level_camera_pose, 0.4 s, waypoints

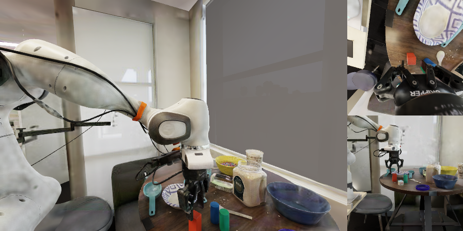R 60 327 409, 0 100 0, 66 0 75, 58. Camera 400, 0 7 100, 100 2 0
R515582352500600500566500575058

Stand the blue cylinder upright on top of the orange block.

R526575358501600500566500575058
